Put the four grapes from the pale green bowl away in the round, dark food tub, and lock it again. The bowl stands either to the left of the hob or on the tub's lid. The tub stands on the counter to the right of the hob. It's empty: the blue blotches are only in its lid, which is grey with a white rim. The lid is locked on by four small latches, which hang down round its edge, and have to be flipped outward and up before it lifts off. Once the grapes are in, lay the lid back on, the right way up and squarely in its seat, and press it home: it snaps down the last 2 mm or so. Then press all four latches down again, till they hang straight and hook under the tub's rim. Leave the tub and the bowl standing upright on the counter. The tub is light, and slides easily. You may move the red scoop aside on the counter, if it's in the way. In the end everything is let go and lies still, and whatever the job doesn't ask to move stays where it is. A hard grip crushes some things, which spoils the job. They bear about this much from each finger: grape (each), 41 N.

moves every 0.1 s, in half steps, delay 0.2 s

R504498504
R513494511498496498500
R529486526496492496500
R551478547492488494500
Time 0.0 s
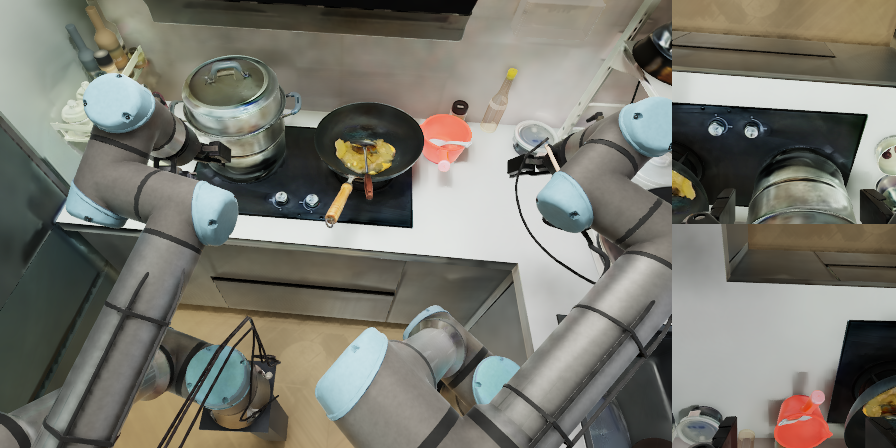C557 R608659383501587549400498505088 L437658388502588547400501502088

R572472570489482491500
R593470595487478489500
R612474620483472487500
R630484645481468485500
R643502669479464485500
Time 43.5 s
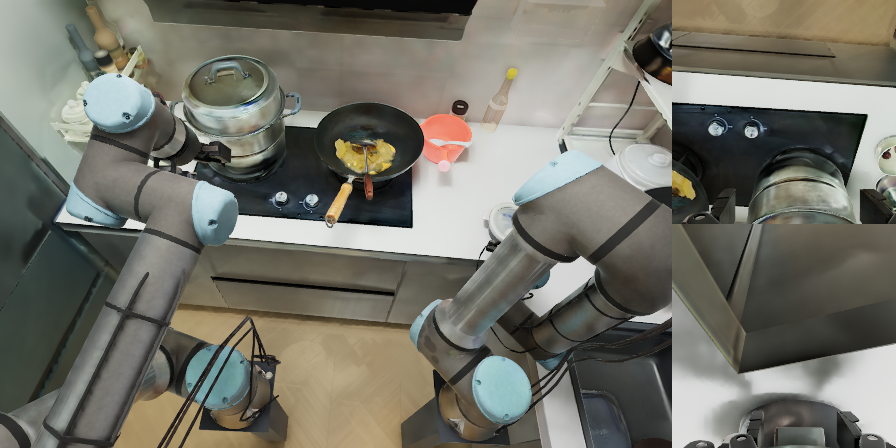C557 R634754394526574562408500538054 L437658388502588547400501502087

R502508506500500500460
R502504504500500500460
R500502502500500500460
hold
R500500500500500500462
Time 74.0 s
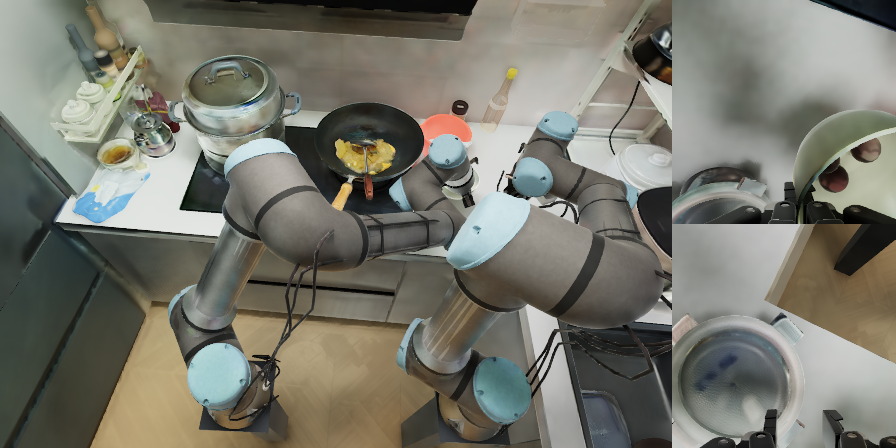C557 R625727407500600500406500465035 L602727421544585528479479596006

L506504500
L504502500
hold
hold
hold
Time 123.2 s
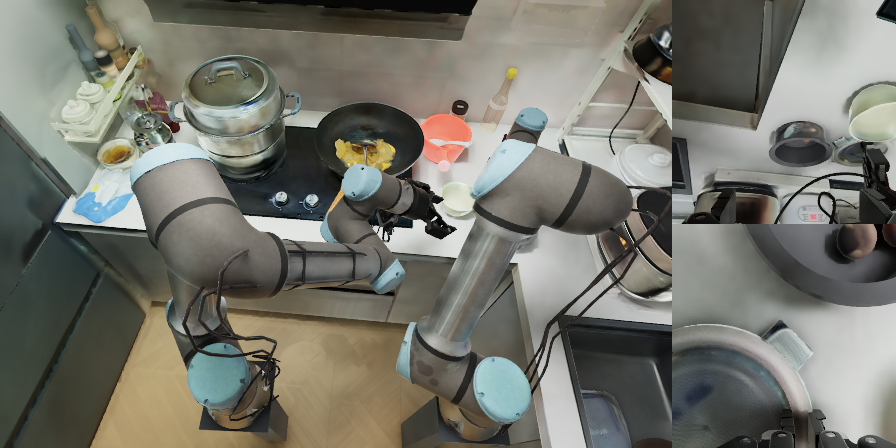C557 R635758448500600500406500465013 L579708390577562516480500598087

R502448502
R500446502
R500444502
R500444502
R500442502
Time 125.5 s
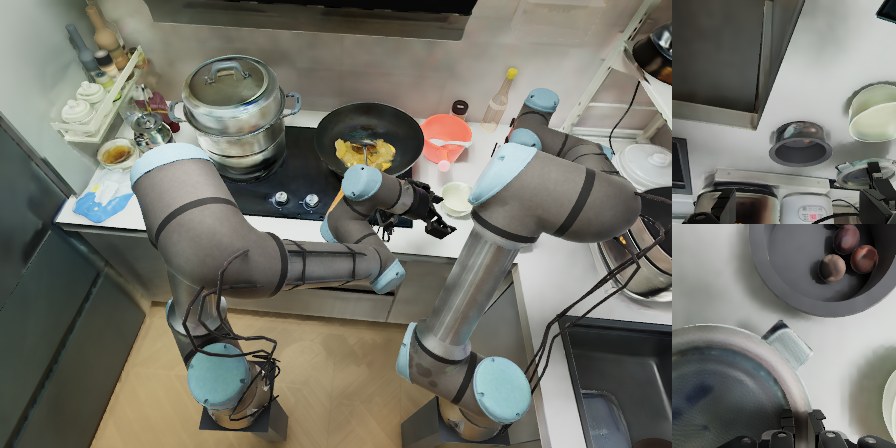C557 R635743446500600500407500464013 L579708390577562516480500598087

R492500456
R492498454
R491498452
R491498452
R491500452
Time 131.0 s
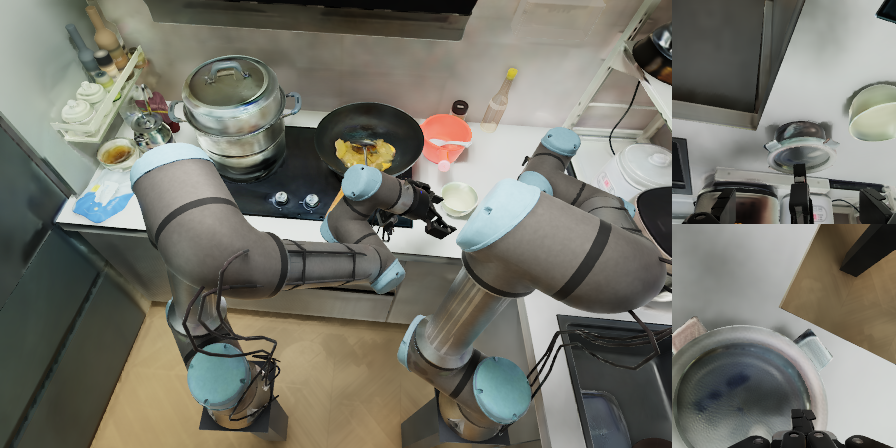C557 R631737406499600500407499464001 L579708390577562516480500598087

R502496500
R502496500
hold
hold
hold
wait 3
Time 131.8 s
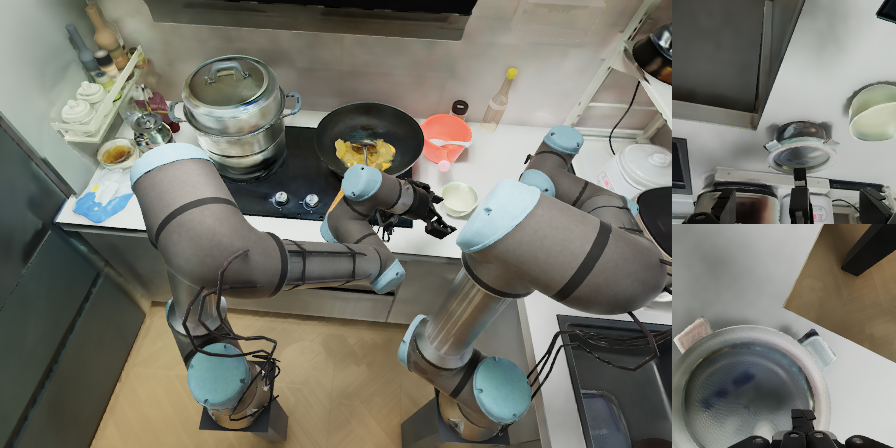C557 R632736406500600500407500464001 L579708390577562516480500598087

R508506504
R518512507
R529518511
R535522514
R529518513
R529518511
R527516511
R527516511
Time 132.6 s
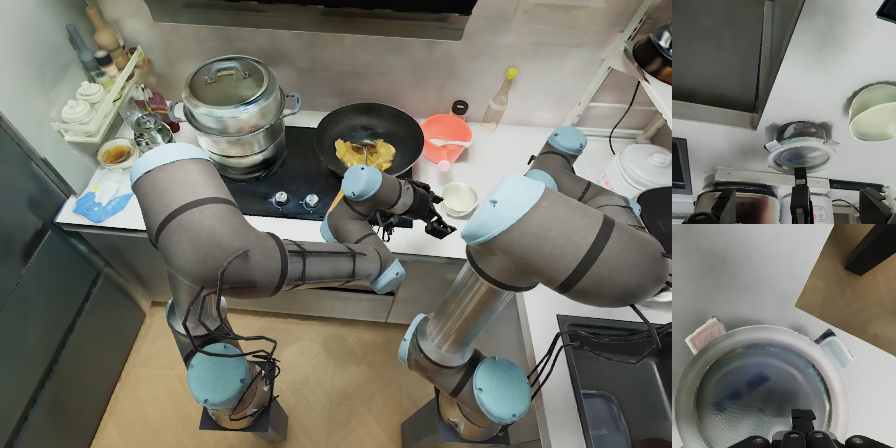C557 R635738408500600500407500464001 L579708390577562516480500598087

R527516511
R522514509
R518514507
R516514507
R516514507
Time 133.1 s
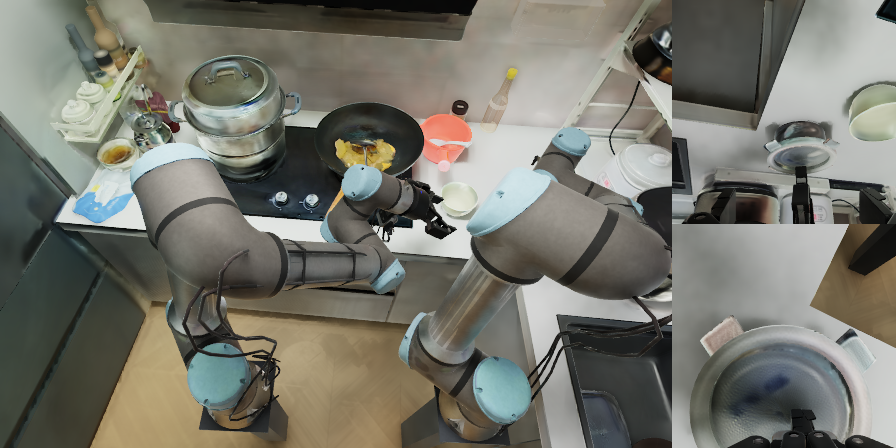C557 R639740409500600500407500464001 L579708390577562516480500598087

R512512505
R510514503
R506514502
R504516502
R502516502
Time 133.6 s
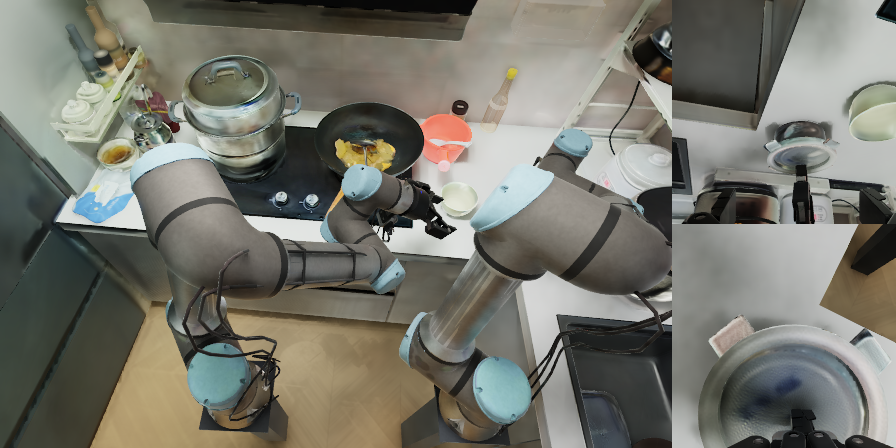C557 R641742410500600500407500464001 L579708390577562516480500598087

R502516500
R502516500
R500514500
R500514500
R500512500
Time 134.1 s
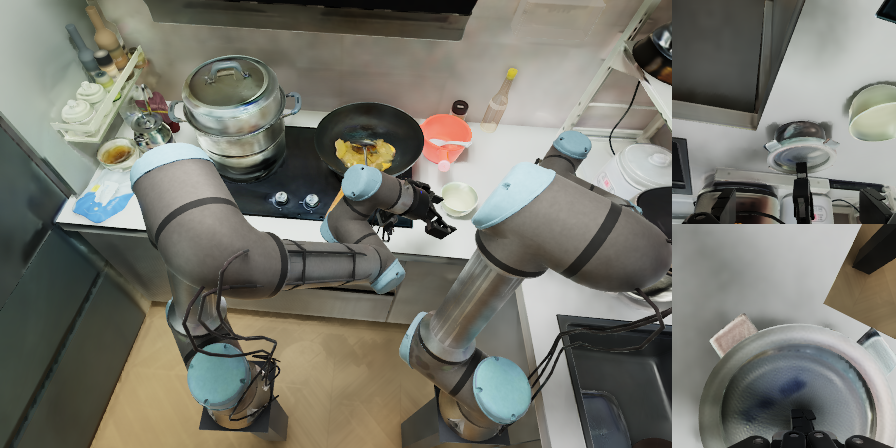C557 R642743410500600500407500464001 L579708390577562516480500598087

R500512498
R500512498
R500512498
R500512498
R500512500
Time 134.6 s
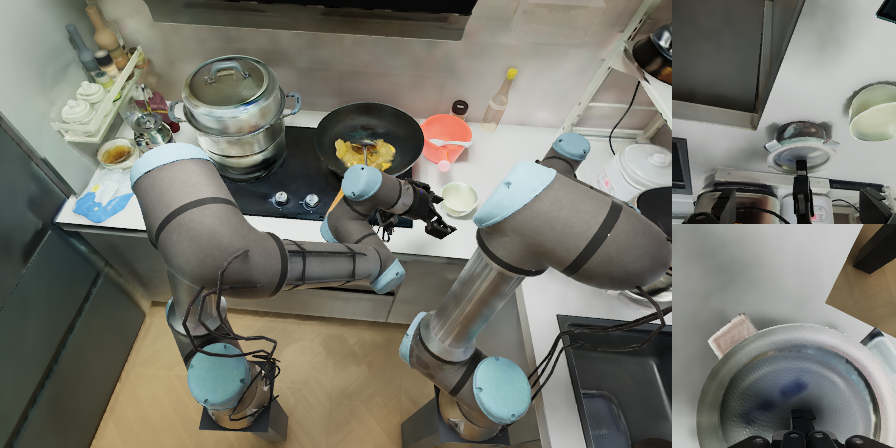C557 R642745410500600500407500464001 L579708390577562516480500598087

R500510500
R498512500
R498512498
R498510498
R498508498
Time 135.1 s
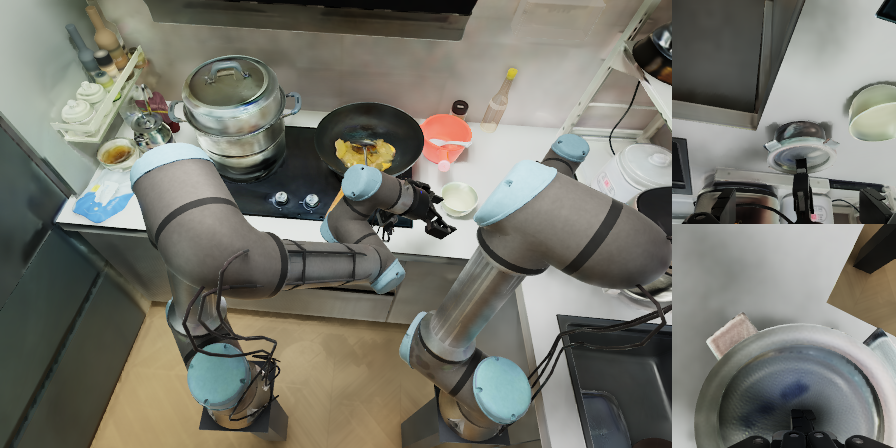C557 R642746410500600500407500464001 L579708390577562516480500598087

R498508498
R498506500
R500504500
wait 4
R500494498
R500484498
R500482492498500500514
R501480488498502500506
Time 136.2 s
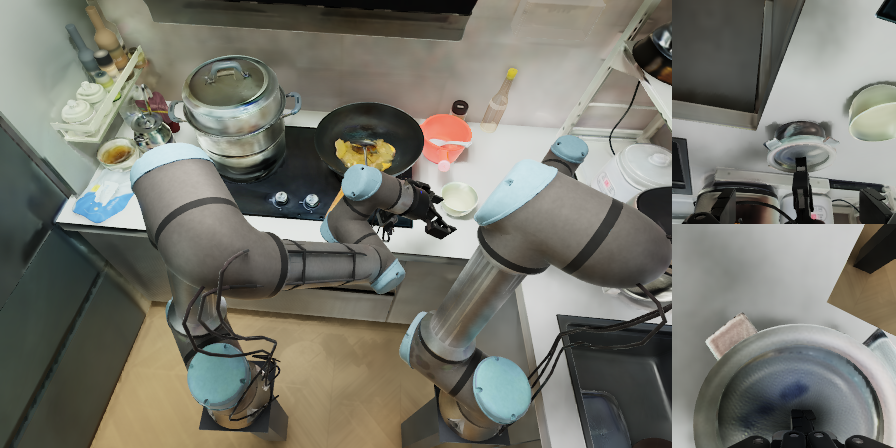C557 R642747410500600500407500464001 L579708390577562516480500598087

R507484480500504498540
R508490470500506498540
R510496461500508500540
R512500455500508500540
R512502453500508500538
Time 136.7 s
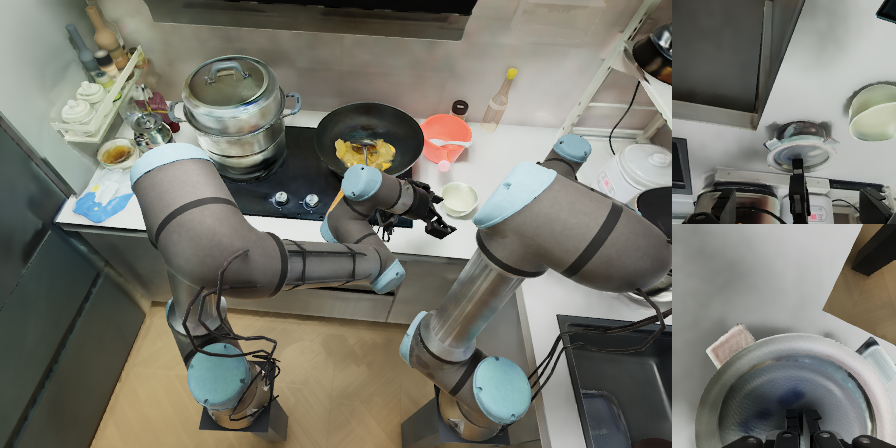C557 R642745408500600500406500466015 L579708390577562516480500598087

R512502453500508500522
R512502453500508500509
R511502451500510500512
R510502461500508500500
R510502461500508500518
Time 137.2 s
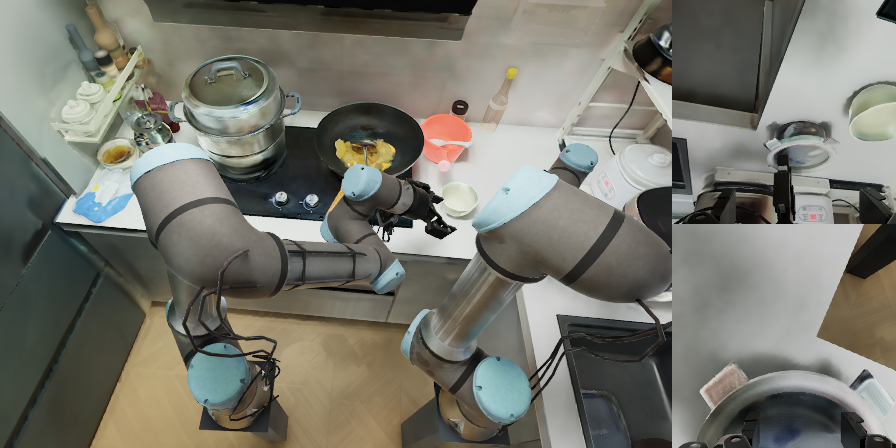C557 R644745401500600500405499470060 L579708390577562516480500598087

R510502461500508500518
R510502461502508500518
R510506461502506498527
R508510464502506498513
R507518474500504500510
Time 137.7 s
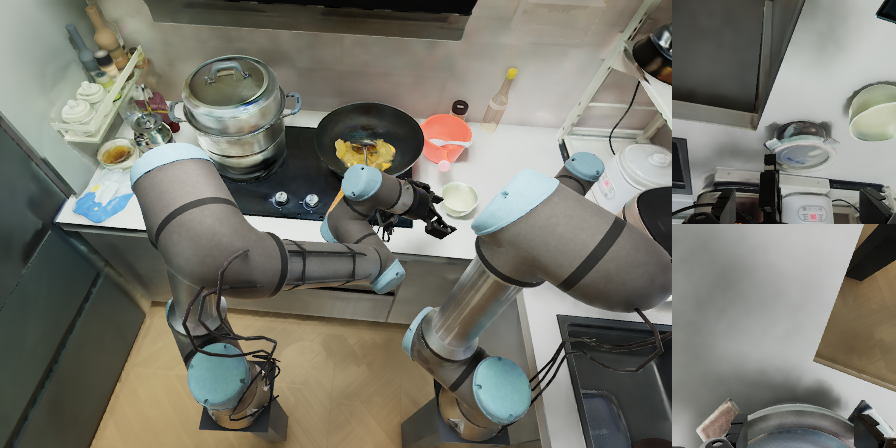C557 R645746395500600500403499474077 L579708390577562516480500598087

R505524480500504500509
R503532488
R502540494
R502546496
R500548498
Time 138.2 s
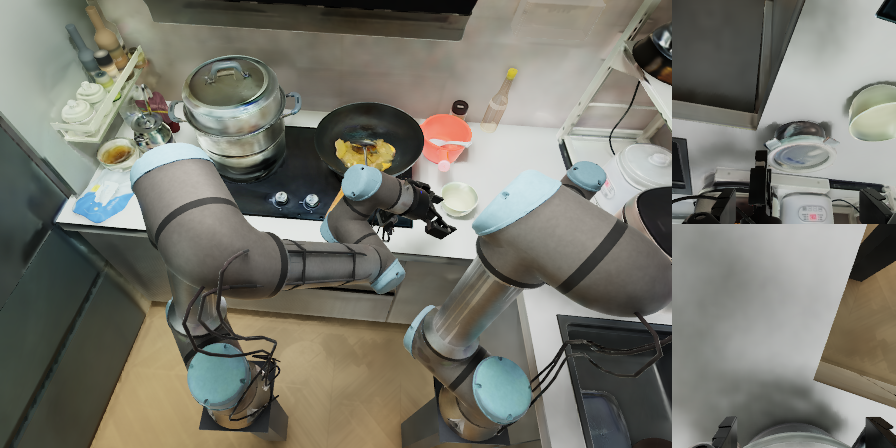C557 R646749391500600500403500476088 L579708390577562516480500598087

R500544500
R500532500
R500520500
R500498500
R500482500
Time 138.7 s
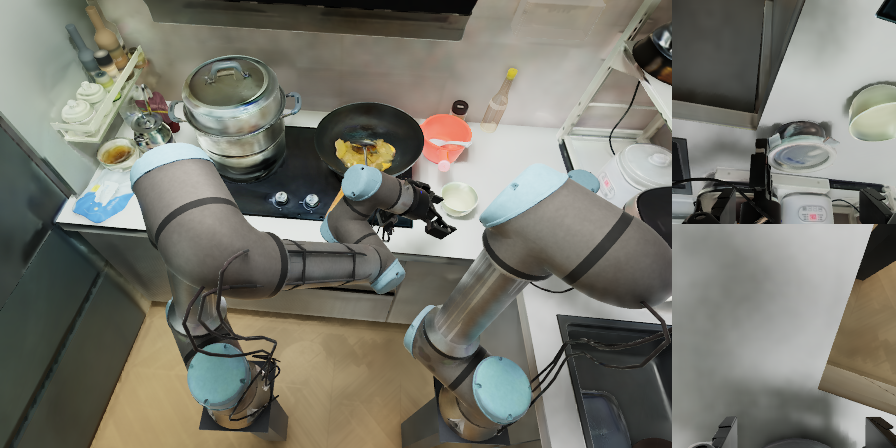C557 R646755391500600500403500476088 L579708390577562516480500598087

R500468500
R500456500
R502450500
R502452500
R500456504
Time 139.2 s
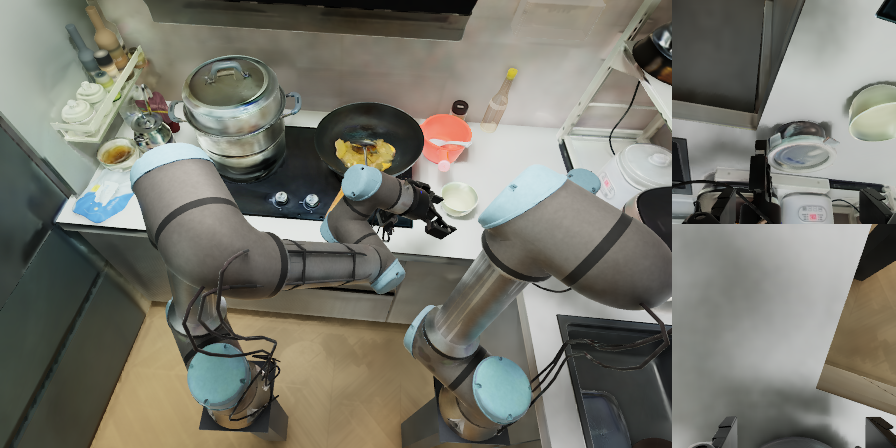C557 R646753390500600500403500476088 L579708390577562516480500598087

R501460510
R497470520
R494478530
R490486539
R488492545
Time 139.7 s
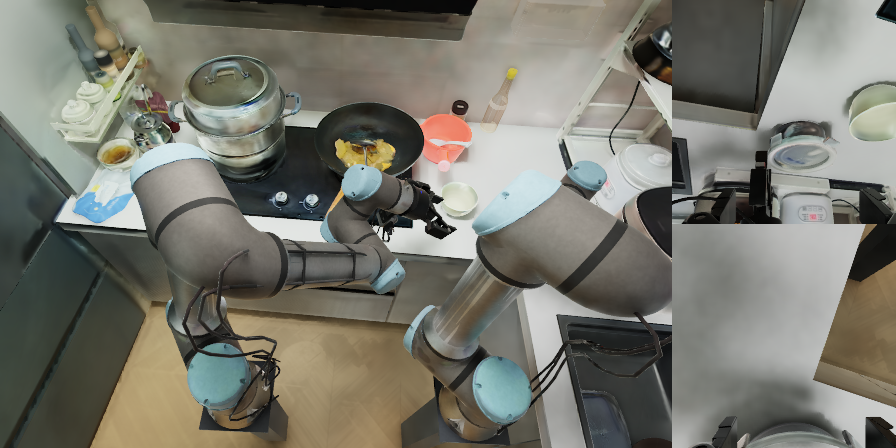C557 R646748391500600500403500477088 L579708390577562516480500598087

R488494547
R489496549
R489496549
R487496549
R490496539
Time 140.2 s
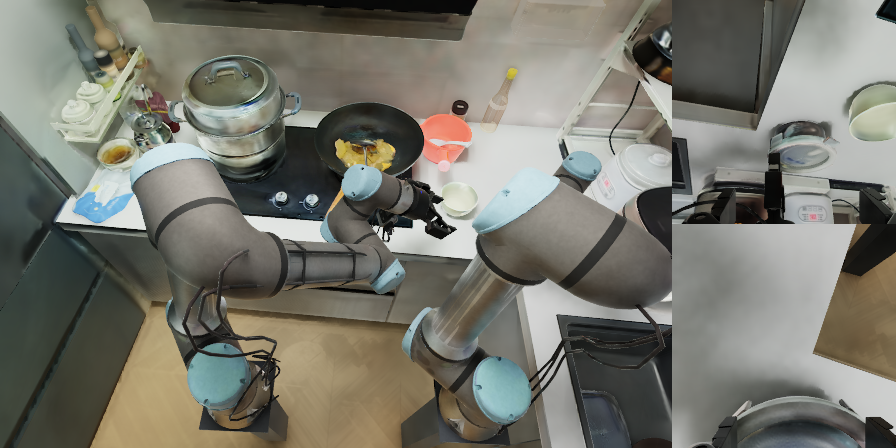C557 R644747398500600500403500477088 L579708390577562516480500598087

R490496539
R490496539
R490496543
R488496545
R488496547
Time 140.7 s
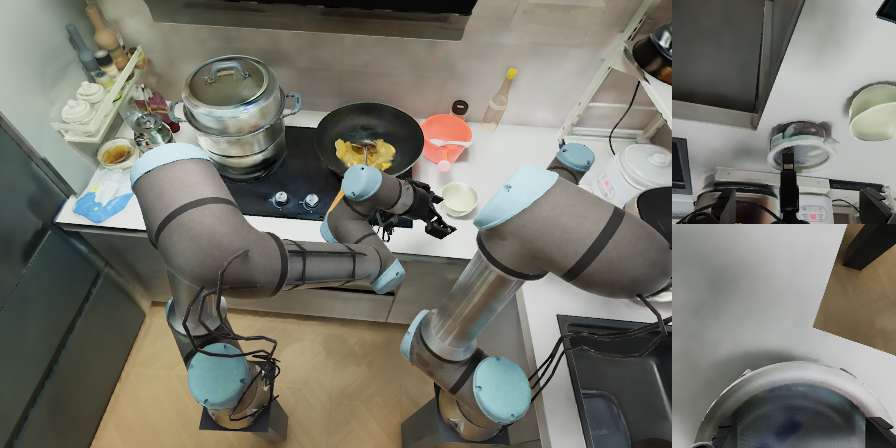C557 R643747404500600500403500477088 L579708390577562516480500598087

R489496549
R489496549
R487496549
R490496541
R490498541
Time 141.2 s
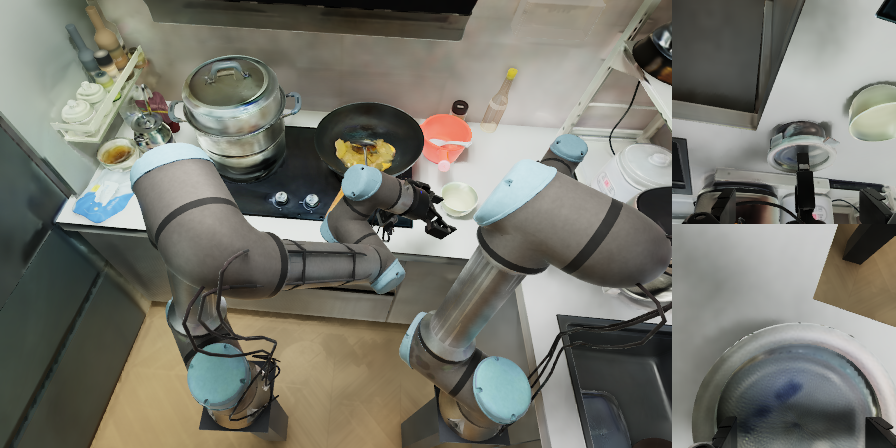C557 R641747411500600500403500477088 L579708390577562516480500598087

R490498541
R488498543
R488496545
R486496547
R487496549
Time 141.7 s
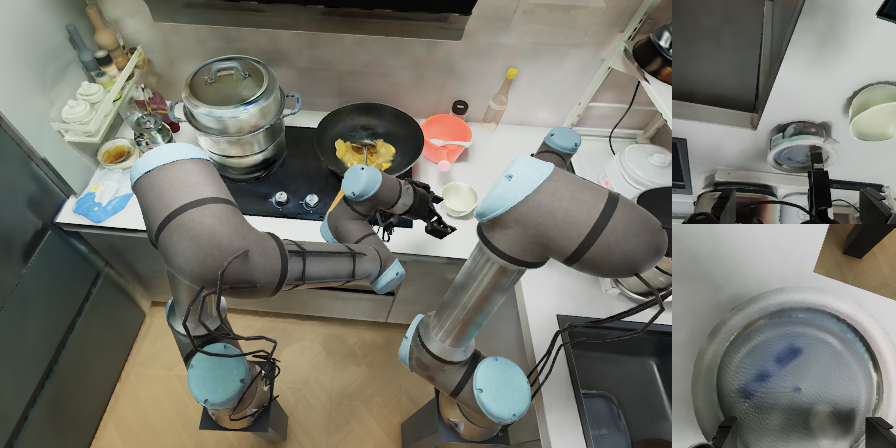C557 R640747417500600500403500477088 L579708390577562516480500598087

R487496549
R489498549
R490498539
R492502534
R492506530
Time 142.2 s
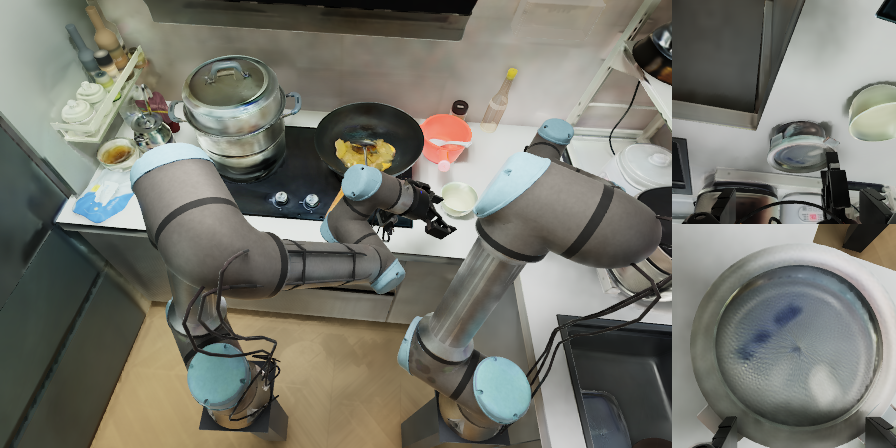C557 R638747424500600500403500477088 L579708390577562516480500598087

R493516522
R495526516
R497526512
R498532508
R500536504
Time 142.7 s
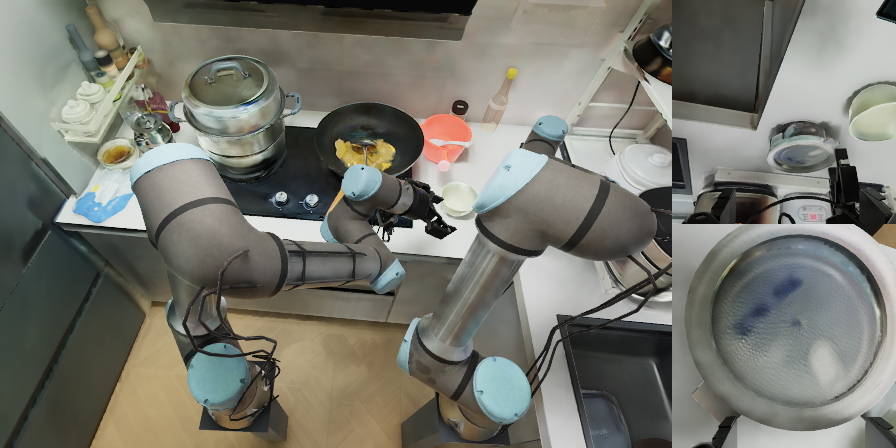C557 R637749428500600500403500477088 L579708390577562516480500598087

R498542502
R498542500
R498532500
R498520500
R500502500
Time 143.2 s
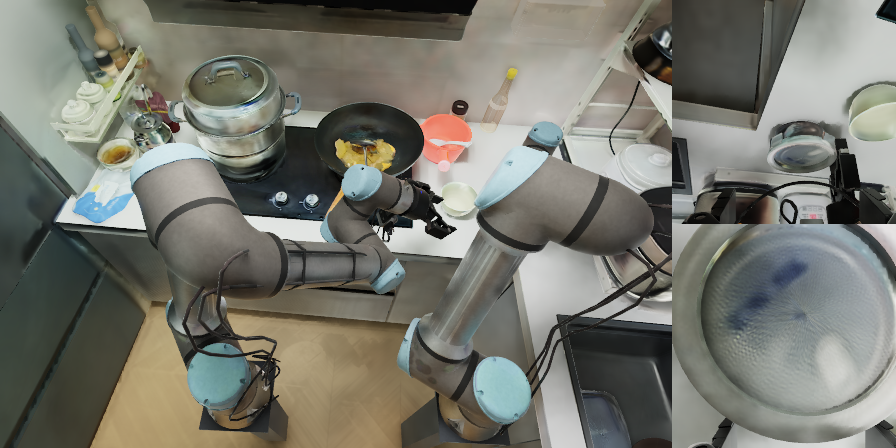C557 R637755429500600500403500477088 L579708390577562516480500598087

R500490500
R500476500
R500464500
R500452502
R500446502
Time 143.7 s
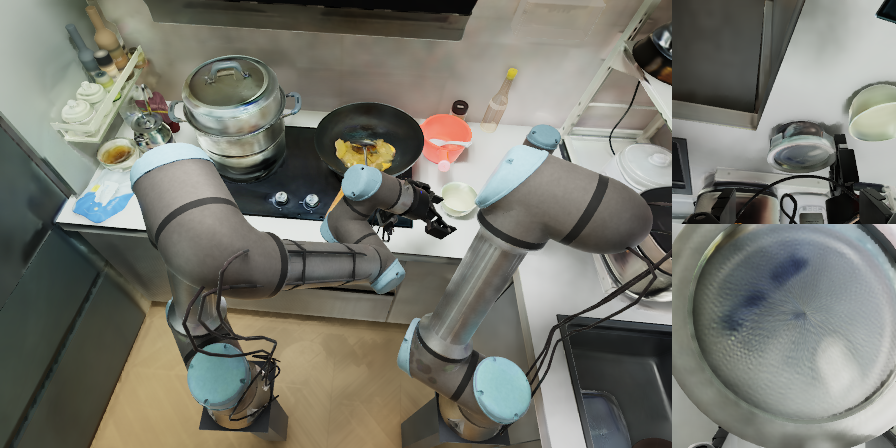C557 R637756429500600500403500477088 L579708390577562516480500598087

R500444502
R500442502
R500442500
R500442500
R500452500
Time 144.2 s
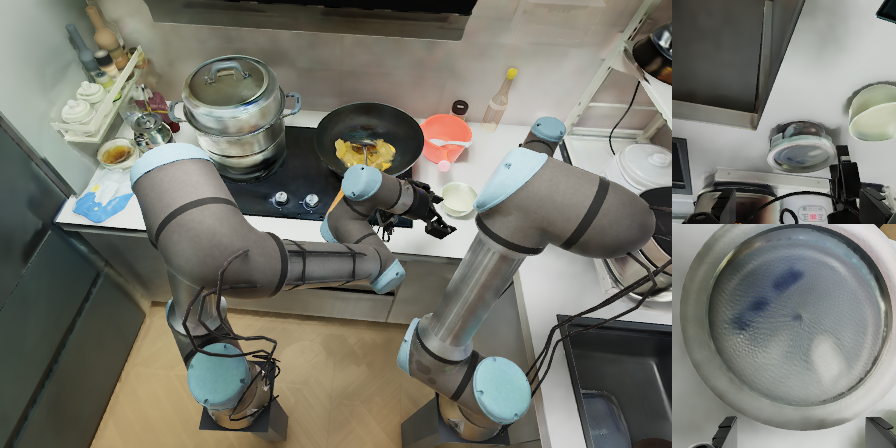C557 R637749429500600500403500476088 L579708390577562516480500598087

R500452500
R500452502
R500448502
R500444502
R500442500
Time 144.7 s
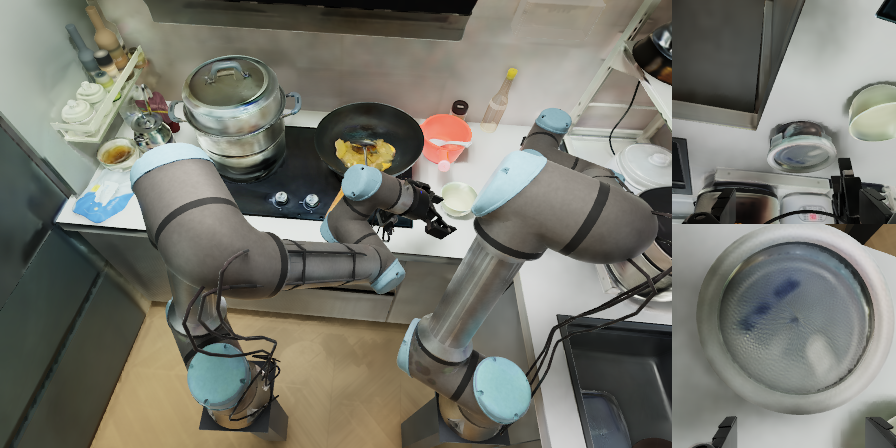C557 R637743429500600500403500476088 L579708390577562516480500598087

R500442500
R500442500
R500442500
R500452500
R500464500
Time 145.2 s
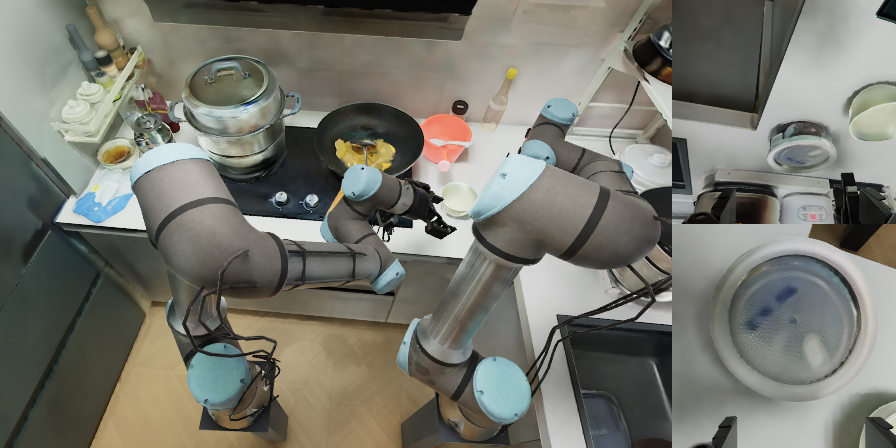C557 R637735429500600500403500476088 L579708390577562516480500598087

R500476500
R500484500
R500488500
R500490500
R500494500
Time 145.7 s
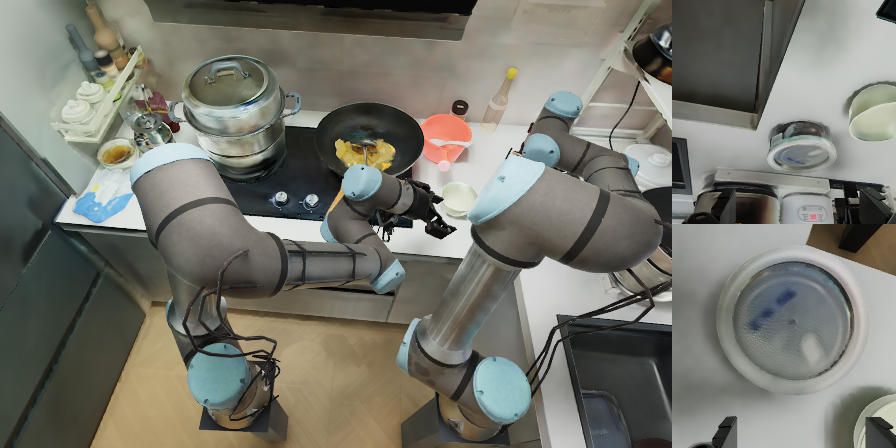C557 R637731429500600500403500476088 L579708390577562516480500598087

hold
hold
hold
hold
hold
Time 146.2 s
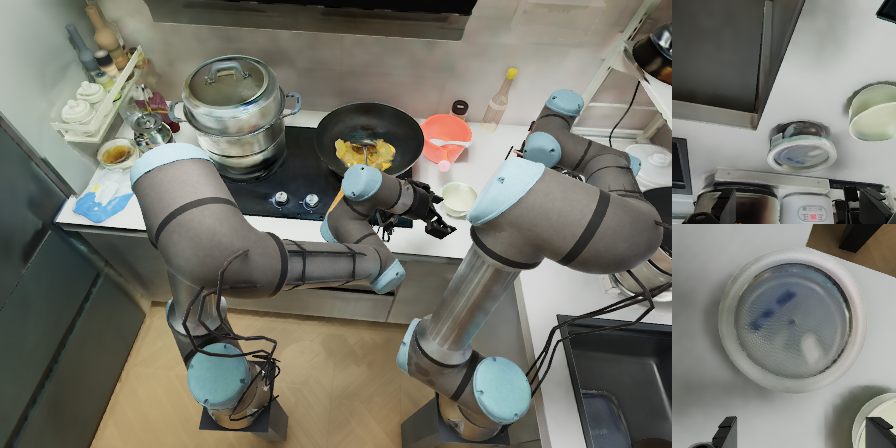C557 R637730429500600500403500476088 L579708390577562516480500598087

hold
hold
hold
hold
hold
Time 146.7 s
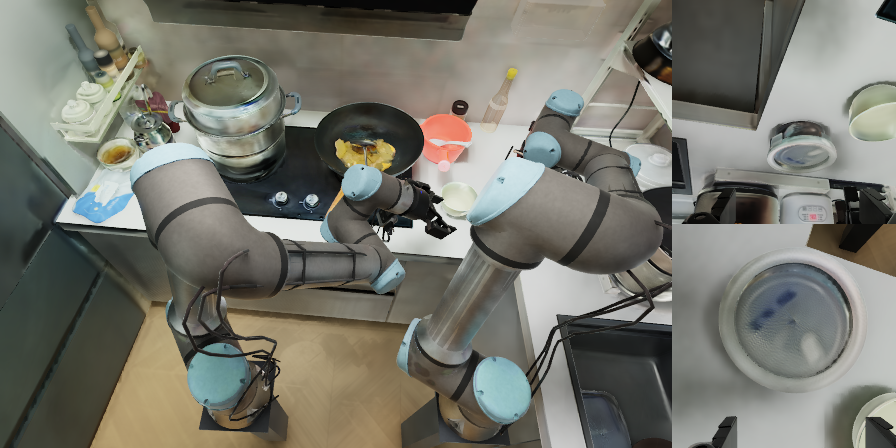C557 R637730429500600500403500476088 L579708390577562516480500598087

hold
hold
hold
hold
hold
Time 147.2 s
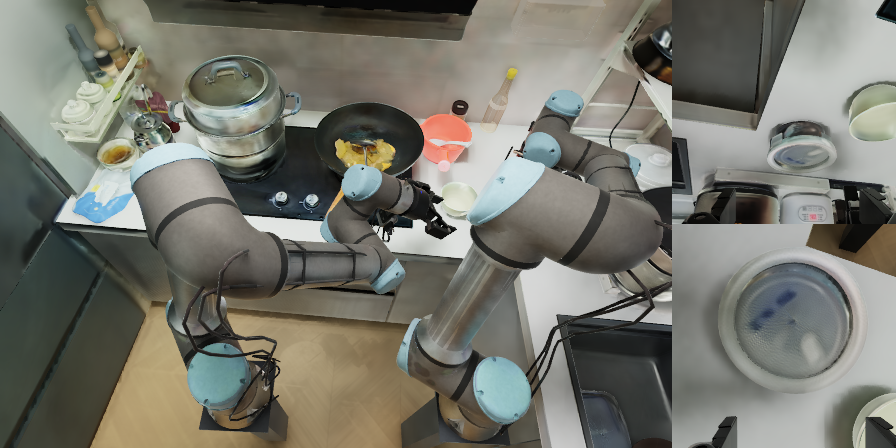C557 R637730429500600500403500476088 L579708390577562516480500598087

done
